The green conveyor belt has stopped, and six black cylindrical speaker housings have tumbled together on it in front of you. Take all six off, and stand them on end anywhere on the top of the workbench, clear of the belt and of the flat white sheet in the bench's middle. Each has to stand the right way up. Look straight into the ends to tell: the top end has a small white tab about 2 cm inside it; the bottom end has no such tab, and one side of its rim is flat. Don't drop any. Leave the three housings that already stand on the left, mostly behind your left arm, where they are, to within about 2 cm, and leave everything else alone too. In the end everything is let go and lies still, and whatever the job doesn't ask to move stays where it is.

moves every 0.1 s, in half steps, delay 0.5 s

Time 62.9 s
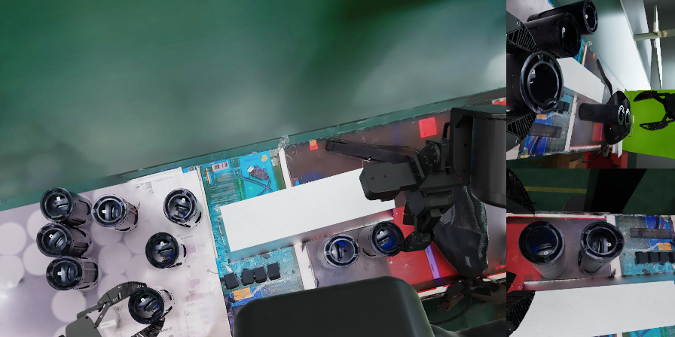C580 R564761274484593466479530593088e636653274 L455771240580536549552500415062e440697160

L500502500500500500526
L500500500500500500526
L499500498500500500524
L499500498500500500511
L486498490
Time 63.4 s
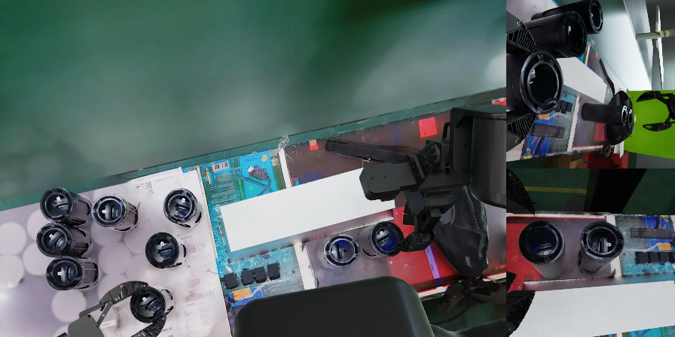C580 R564761274484593466479530593088e636653274 L455774240580537548552500415062e440698161

L474494482
L460492474
L461494470
L470498475499498502500
L475498478501496502500
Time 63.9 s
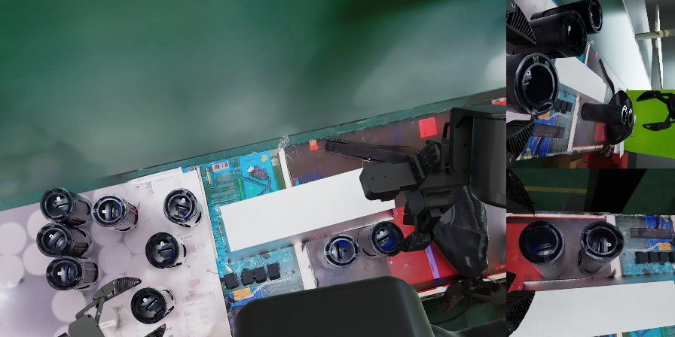C580 R564761274484593466479530593088e636653274 L455773240580536548552500414088e440698162

L479498479501494502500
L479498479
L487500488
L488500490501498502500
L488498490
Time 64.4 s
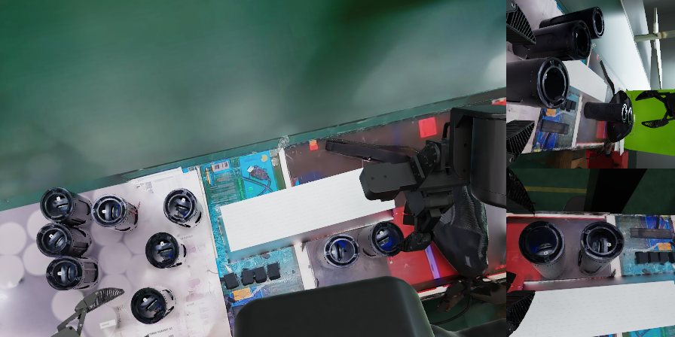C580 R564761274484593466479530593088e636653274 L447771235579536550553502415088e437697161

L487498488499496502500
L491500489
L491500489499498502500
L490498491501498502500
L493500490
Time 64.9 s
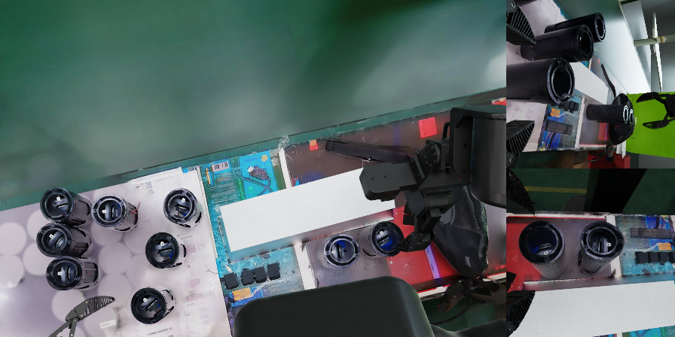C580 R564761274484593466479530593088e636653274 L444770232577536552555504416088e437696160

L496502493
L497502495
hold
hold
hold
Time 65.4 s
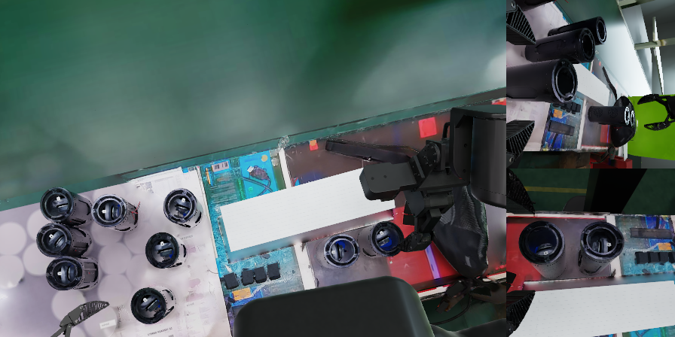C580 R564761274484593466479530593088e636653274 L442770230576537554556505417088e437695159

hold
hold
hold
hold
hold
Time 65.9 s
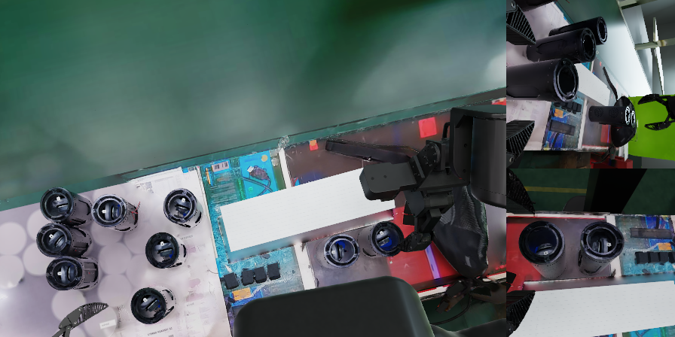C580 R564761274484593466479530593088e636653274 L442770230576537554556505417088e437695159

hold
hold
hold
hold
hold
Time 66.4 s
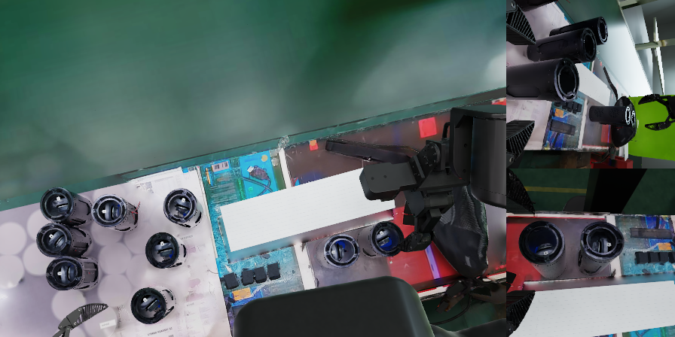C580 R564761274484593466479530593088e636653274 L441770229576537554556505417088e437695159

done
